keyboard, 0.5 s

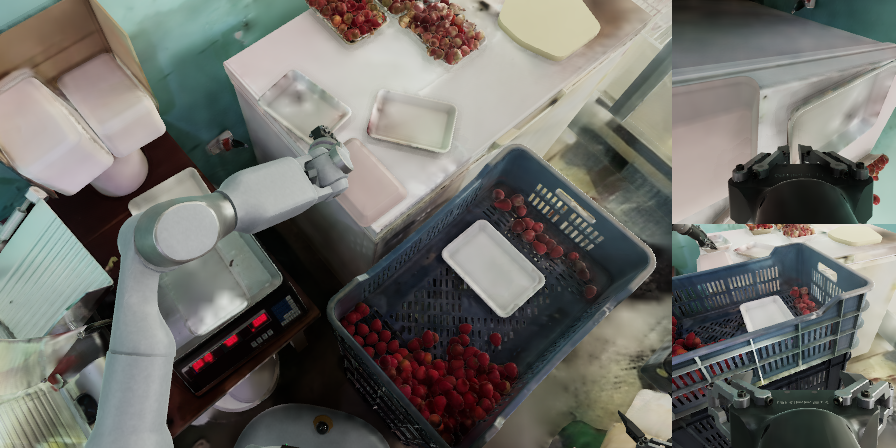R 555 951 27, -26 61 75, 95 2 31, 102. L -18 1064 661, 2 67 74, -61 -57 54, 11. Camera 1283, 0 93 36, 100 0 0

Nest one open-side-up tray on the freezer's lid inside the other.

L> d3 r35 s35 k1 q2 l3 z13
